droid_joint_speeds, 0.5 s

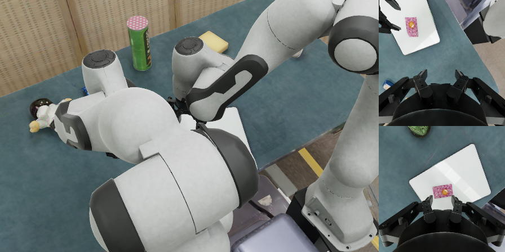R joints 28 5 9 -144 -3 150 38, 375 38 105, 2 0 -100, -69 -73 -1, 52. L joints -5 -29 8 -164 5 136 77, 340 262 184, 1 0 -100, -83 56 -1, 76. Camera -293 346 1121, 52 -24 -82, -42 -91 0

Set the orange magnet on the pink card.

[-0.01, 0.00, 0.01, -0.01, -0.02, 0.01, 0.02, 0.39, 0.00, 0.00, 0.00, 0.00, 0.00, 0.00, 0.00, 0.11]
